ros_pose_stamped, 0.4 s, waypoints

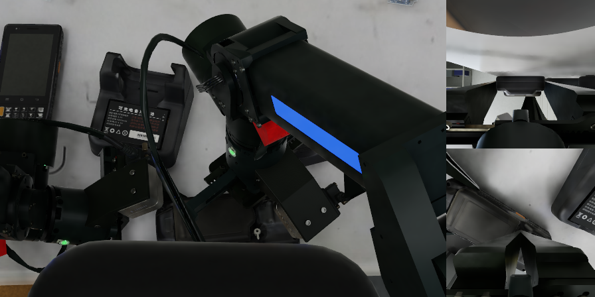R 406 -15 41, 2 0 -100, 66 -75 1, 0. L 375 62 15, 11 -89 -44, 99 12 0, 68. Camera -9 4 849, 50 1 -87, 2 -100 0
right_pose: {position: {x: 0.4058, y: -0.0153, z: 0.0407}, orientation: {x: 0.935, y: 0.355, z: 0.011, w: 0.003}}
right_gripper: {position: 0.0000}
left_pose: {position: {x: 0.3748, y: 0.0620, z: 0.0148}, orientation: {x: 0.564, y: 0.636, z: -0.347, w: 0.396}}
left_gripper: {position: 0.0677}

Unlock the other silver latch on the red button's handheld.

right_pose: {position: {x: 0.3627, y: -0.0226, z: 0.0462}, orientation: {x: 0.936, y: 0.352, z: 0.001, w: -0.003}}
left_gripper: {position: 0.0269}
